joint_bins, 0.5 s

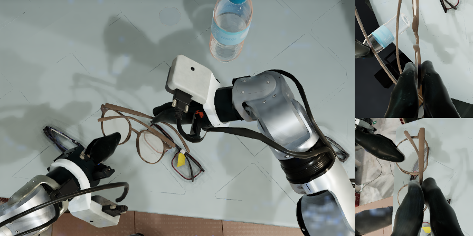R joints -75 -19 29 35 24 57 63, 361 55 188, 10 85 -52, 93 -27 -25, 0. L joints -26 57 -7 -3 48 -48 -35, 336 130 161, 62 -55 -55, 2 72 -69, 3. Camera 158 48 847, 29 -3 -96, -9 -100 0

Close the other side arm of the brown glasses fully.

130 128 129 131 127 125 128 0 129 127 127 131 124 129 127 0
